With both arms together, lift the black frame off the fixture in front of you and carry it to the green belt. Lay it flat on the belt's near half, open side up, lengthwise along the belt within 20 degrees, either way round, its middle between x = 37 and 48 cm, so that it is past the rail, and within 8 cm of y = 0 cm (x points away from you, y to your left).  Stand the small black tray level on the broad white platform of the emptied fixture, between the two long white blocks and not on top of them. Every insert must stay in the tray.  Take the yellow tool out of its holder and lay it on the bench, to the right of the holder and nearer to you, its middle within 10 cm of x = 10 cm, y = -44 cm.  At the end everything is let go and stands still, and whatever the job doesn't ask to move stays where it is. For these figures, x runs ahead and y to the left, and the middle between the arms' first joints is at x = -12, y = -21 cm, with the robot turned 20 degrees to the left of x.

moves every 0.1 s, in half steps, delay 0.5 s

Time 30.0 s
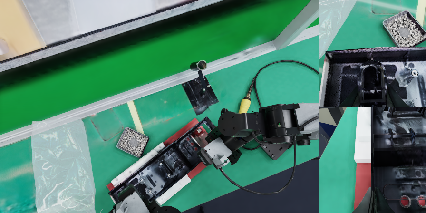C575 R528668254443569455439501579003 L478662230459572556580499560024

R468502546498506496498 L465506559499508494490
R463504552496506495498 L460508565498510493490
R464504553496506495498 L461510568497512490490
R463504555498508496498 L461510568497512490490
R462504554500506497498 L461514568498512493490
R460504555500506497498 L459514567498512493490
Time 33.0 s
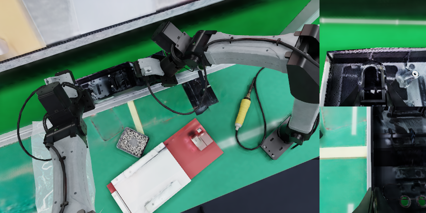C575 R485673316438574475466503594003 L429671308481572567594493534024

R480530523 L487538523502504491490
R485530519 L493540520502504491490
R490524513 L498532513502504491490
R492522511 L499530512500504493490
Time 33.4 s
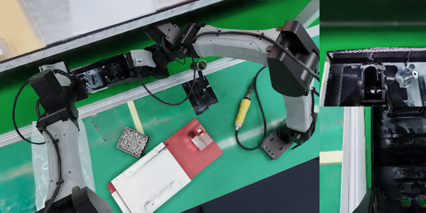C575 R479676323437574477469503595003 L424674317483572567595493531024

R490522513 L497530510502502494490
R490526513 L496534512502502494490
R490528513 L497538510500502493490
R490528513 L498536513502504491490
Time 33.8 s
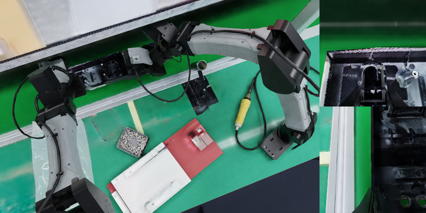C575 R477679326437575478469503595003 L421677321484572567595492531024

R493522510 L500528510502504494490
R494516505 L501524506502502494490
R494514505 L502520504502502494490
R494512505 L502520504502502494490
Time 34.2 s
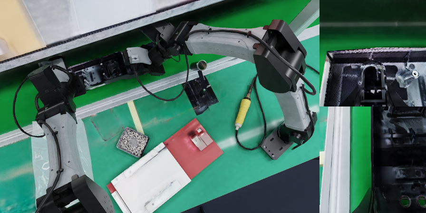C575 R476680327437575477469503595003 L420679322484572567595492531024

R494512505 L502518504502502494490
R494512505 L502518504502502494490
R496512505 L503518502502504494490
R498506503 L505512504502504494490
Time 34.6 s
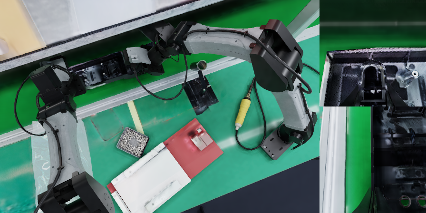C575 R476682328438575477469503595003 L420680323484572567595492531024

L506506502502504494490
L506506502502504494490
L504506501
L504506498
L504506498
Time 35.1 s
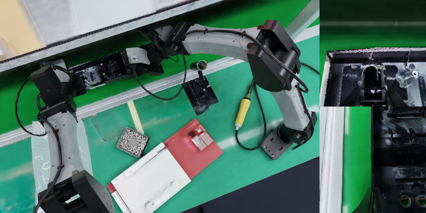C575 R475683329438575477469503595003 L420682323484572567595492531024

L504506498
L504504498
L504504498
L504504498
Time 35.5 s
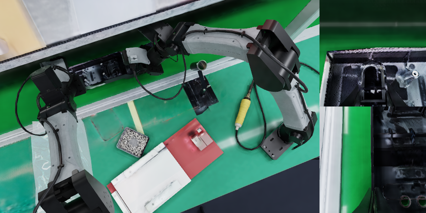C575 R475683329438575478469503595003 L419682323485572568595492531024

L506504499
R501500498500500500540 L506504499500502497526
R501502498500500500540 L506504499500502497526
R501502498498502499524 L506504499500498497520
R502504497 L504496501
R504504495 L502492501499494502500
R502504497 L500494500498494503500
R504488495 L501478496498494503500
R502472497 L502462491
R501444496 L503434482
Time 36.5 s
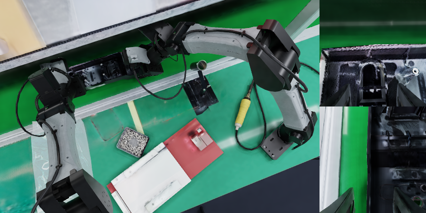C575 R475683329437574478468501595041 L420683323489572569595489527048

R497412498 L507404478505496504500
R503410477504500505500 L512390461508498506500
R509414454507500508500 L518390451510498507500
R522430434505502506500 L526412437506498505500
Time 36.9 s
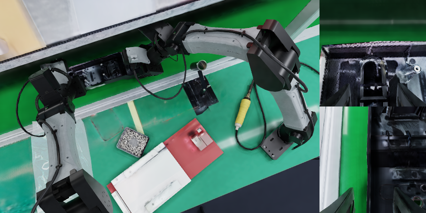C575 R475683329438575477468502595041 L420684322489573567595488528048

R527454415505502504500 L528434431505496504500
R538472411 L533452430500490503500
R547478418 L538458431497484500500
R558472431 L546460437494476498509
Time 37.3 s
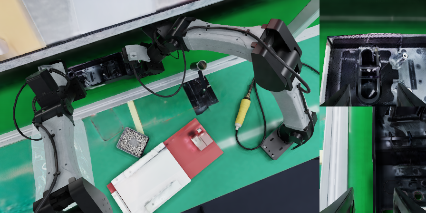C575 R477678328440576476469505595041 L422678317489575566595488529048

R563466440504504501500 L552460442492470497509
R570462450503504502500 L562466444489464494511
R574462456 L562474444485460494507
R577464461 L558478444485456494510
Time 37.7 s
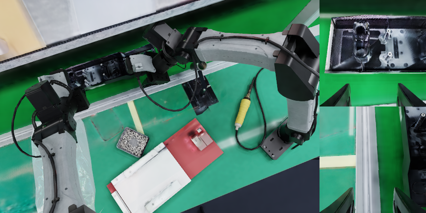C575 R481673316438575476468503595041 L428672305489576564594488531048

R577466461 L555478444485454494507
R578468464 L554476443486452495509
R581470463 L552474444486452495507
R582472465 L552476444488450496510
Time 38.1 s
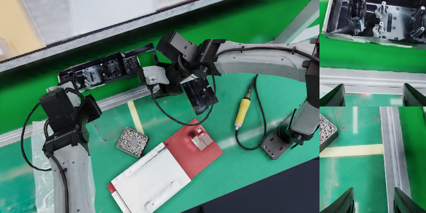C575 R491670306438575476468504595041 L438670296485581556589487543062

R585476464 L553476447488450496507
R585478464 L554476448488450496509
R585480467 L553472453491452496506
R573484473 L551466459494452498509
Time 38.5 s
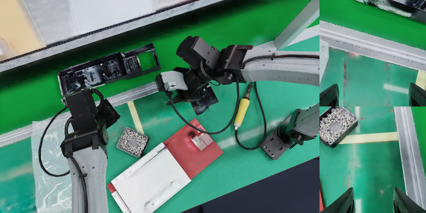C575 R503665301437574477469503595041 L450670287481589540579489561074

R559490479 L547460468498454499507
R539496485 L531458486506464502500
R527504491 L520472497510470503500
R519506495 L512484497509478504500
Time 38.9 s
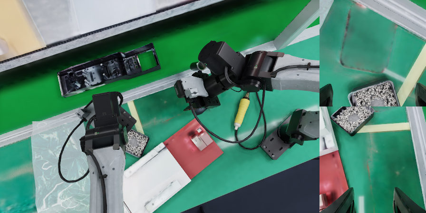C575 R516661295437574477469503595041 L461672276480596521564497577087

R518506496 L513494492505482504500
R516506495 L511500488502486504500
R516506495 L507502488502490504500
R511504498 L503506490501494506500
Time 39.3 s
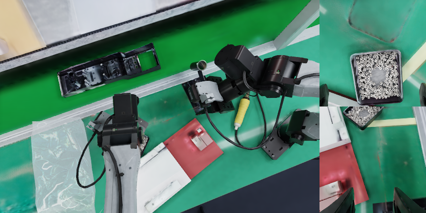C575 R523658291436574477469502595041 L470672269481598508549502587094

R507502500 L500506493501496506500
R504502501 L499508494501498506500
L498512496
L498516493
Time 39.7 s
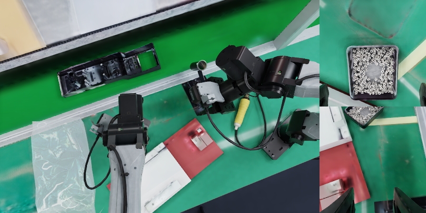C575 R524658291437574477469503595041 L473672269481598508541501591094

L498514493
L498510493
L498506493
L496506495
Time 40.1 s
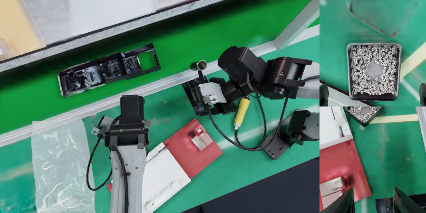C575 R525658291437574478469502595041 L473674268481598508539500592094

L496506495
L496504495
L498504496
L500502497
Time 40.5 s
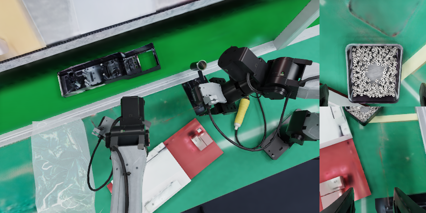C575 R525659291437575478469502595041 L473675268481598508539500592094

hold
hold
hold
hold
hold
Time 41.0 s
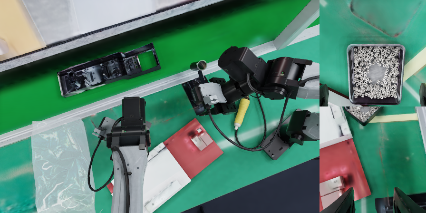C575 R525659291437575478469502595041 L473676268479598508539501592094

L500512503
L501526506501504498500
L500540503
L501546498496506499500
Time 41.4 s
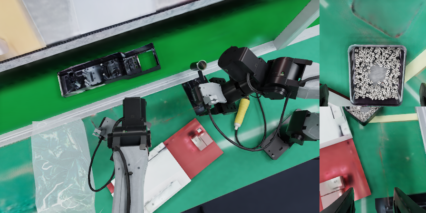C575 R525659291437575478469502595041 L473676267478597507539502592094

L501542496496506499500
L501534496496506499500
L501522496496506499500
L501520498496504499500
L501520498
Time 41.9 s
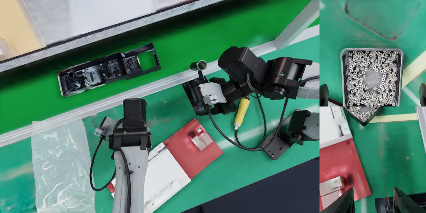C575 R525659291437575478469502595041 L473679269478597510539499592094

L501524498
L501524496
L501522496
L502514497
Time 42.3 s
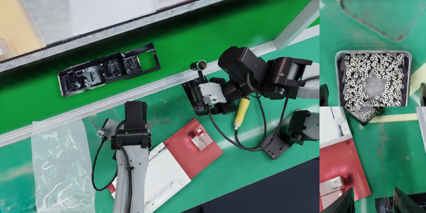C575 R525659291437575478469502595041 L473684268478597509540500592094

L501510498
L501506498
L501506498
L501506498
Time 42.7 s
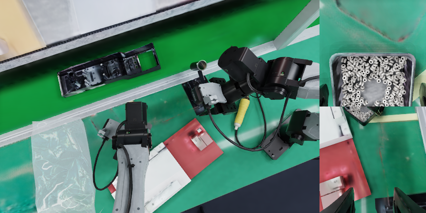C575 R525659291437575478469502595041 L473687269478597509540500592094

L501506498
L501506498
hold
hold
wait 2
